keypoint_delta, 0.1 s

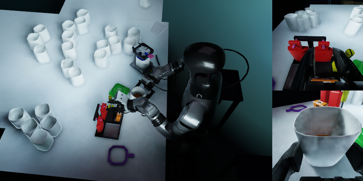R 19 1051 677, -63 31 -71, -75 0 66, 72. L -128 960 564, -94 32 13, 14 -1 99, 35. Camera 1090, 0 83 56, 100 0 0

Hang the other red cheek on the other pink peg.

R493501509507498502518498477 L523495501501502498501501511
